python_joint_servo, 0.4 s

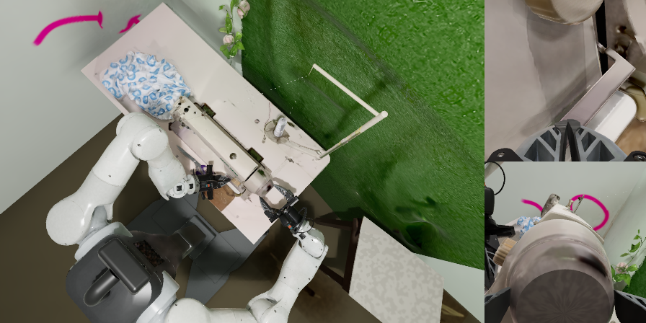R joints -53 -44 44 -60 51 -45 76, 450 -135 161, 7 100 -4, 89 -4 46, 73. L joints 166 83 -104 -121 -94 -39 53, 376 34 48, 67 -46 -59, -69 -67 -26, 0. Camera 326 -98 1133, 14 13 -98, 69 -72 1
right.servo_j([-0.930, -0.772, 0.772, -1.052, 0.894, -0.777, 1.330])
right.gripper.move(0.073)
left.servo_j([2.893, 1.444, -1.809, -2.109, -1.633, -0.676, 0.920])
left.gripper.move(0.000)

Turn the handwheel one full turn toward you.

right.servo_j([-0.902, -0.763, 0.736, -1.021, 1.015, -0.472, 1.402])
right.gripper.move(0.080)
left.servo_j([2.822, 1.435, -1.812, -2.183, -1.650, -0.660, 0.921])
